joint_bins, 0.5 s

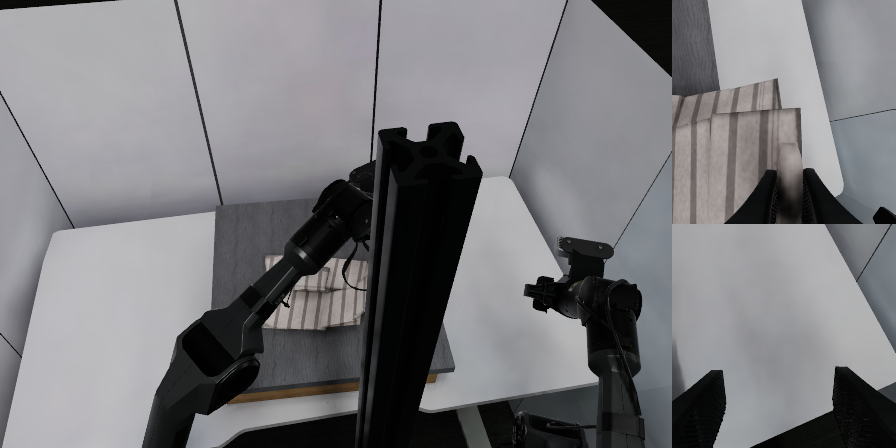R joints -23 46 -43 1 57 -1, 195 -387 264, 56 -20 -81, -38 -93 -3, 57. L joints -58 119 -136 1 64 -51, 314 -162 358, 38 -61 -69, -22 -79 58, 12. Camera -258 74 1049, 65 -11 -75, -17 -99 0

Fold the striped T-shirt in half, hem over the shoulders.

128 128 128 128 128 128 149 128 128 128 128 128 128 0
